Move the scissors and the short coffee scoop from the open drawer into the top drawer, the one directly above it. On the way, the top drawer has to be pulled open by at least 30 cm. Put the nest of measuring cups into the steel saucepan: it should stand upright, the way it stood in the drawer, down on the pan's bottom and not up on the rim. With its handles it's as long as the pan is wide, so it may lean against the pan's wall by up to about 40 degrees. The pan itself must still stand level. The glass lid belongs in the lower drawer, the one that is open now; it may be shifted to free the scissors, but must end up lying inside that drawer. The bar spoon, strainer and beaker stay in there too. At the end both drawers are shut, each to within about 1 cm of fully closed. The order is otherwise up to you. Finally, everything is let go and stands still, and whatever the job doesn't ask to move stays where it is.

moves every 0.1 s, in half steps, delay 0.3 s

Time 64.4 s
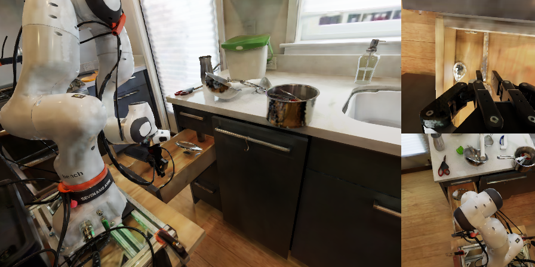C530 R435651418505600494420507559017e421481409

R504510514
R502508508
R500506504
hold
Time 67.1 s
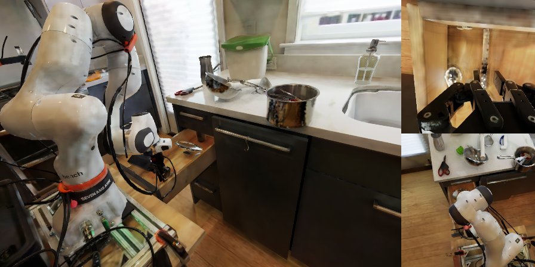C530 R435663420506600496420507560025e423495420

R504524498
R504520498
R504516498
R504514498
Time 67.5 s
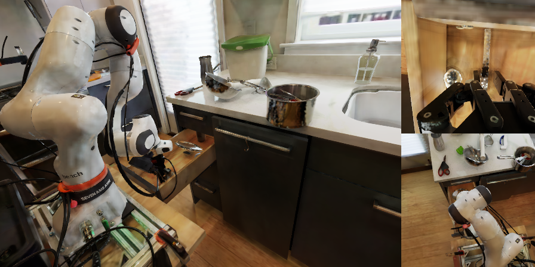C530 R436665420506600496420507560025e423498421

R504512498
R504512498
R504508500
R502506500
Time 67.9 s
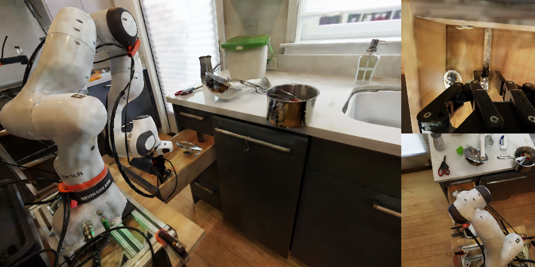C530 R436666420506600496421507560025e424499422

hold
hold
hold
hold
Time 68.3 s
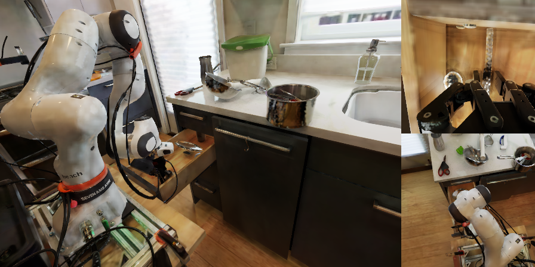C530 R436667420506600496421507561025e425500423

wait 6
R500496500500498500475
R500496500500498500475
R500498498500498500479
R500498498500500500488
